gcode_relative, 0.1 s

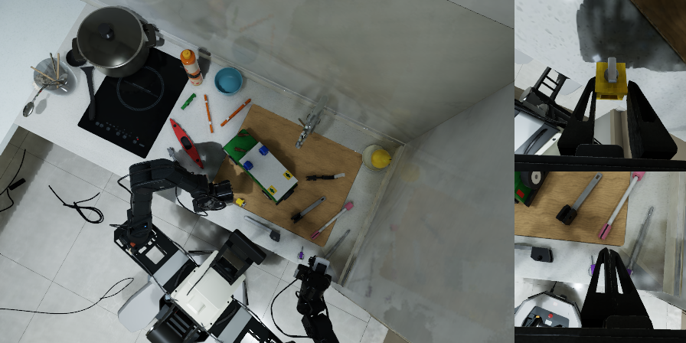R 296 -201 200, 67 24 -70, 34 -94 0, 0. L 196 194 38, -9 -10 -99, 80 -60 -1, 24. Camera 237 8 1458, 12 10 -99, 65 -76 1

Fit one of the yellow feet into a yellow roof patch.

T2 G91 G1 X-0.8 Y1.0 Z-0.2 A0.3 B0.2 C4.0 S0.0
